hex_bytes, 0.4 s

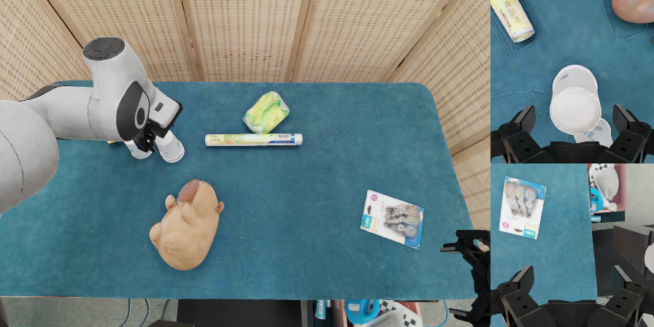R 341 463 -22, 0 100 1, -11 1 -99, 85. L -238 660 348, 0 100 1, -44 1 -90, 85. Camera 768, 0 93 37, 100 0 0

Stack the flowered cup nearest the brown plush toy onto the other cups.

80080080080080080000551C8D67D08067FB800016
